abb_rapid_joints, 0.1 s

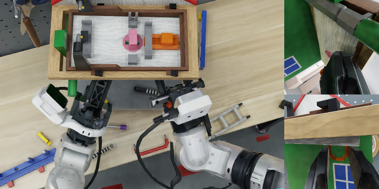R joints -38 -11 53 34 5 -48 -58, 328 -31 221, 92 7 39, 10 -99 -6, 24. L joints -27 1 17 20 -61 34 -58, 321 63 232, 66 -54 52, -57 10 82, 0. Camera 116 59 791, 26 -6 -96, -24 -97 0
T_ROB_R: MoveAbsJ [-37.9,-11.1,53.0,34.3,4.6,-48.2,-57.8], vmax, fine, tool0;
T_ROB_R: g_MoveTo 24.2;
T_ROB_L: MoveAbsJ [-27.0,1.3,17.0,19.8,-60.9,34.1,-58.2], vmax, fine, tool0;
T_ROB_L: g_MoveTo 0.0;

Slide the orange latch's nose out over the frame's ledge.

T_ROB_R: MoveAbsJ [-37.4,-13.3,53.5,28.9,4.8,-43.1,-57.2], vmax, fine, tool0;
T_ROB_R: g_MoveTo 0.0;
